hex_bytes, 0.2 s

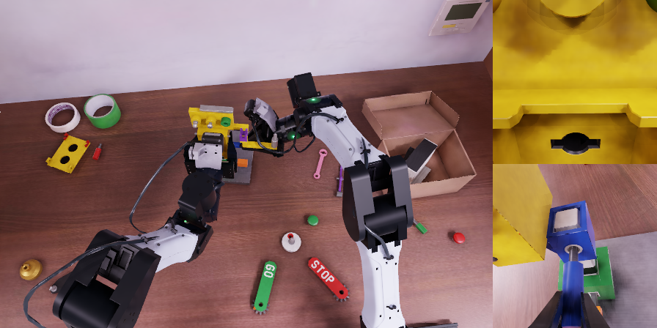R -18 783 468, -87 49 -4, 11 27 96, 13. L -84 715 449, 10 -1 100, 100 1 -10, 64. Camera 919, -2 88 47, 100 2 0

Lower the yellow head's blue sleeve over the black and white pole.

81980082A800800800FFF7FB7FE800800800800BF9
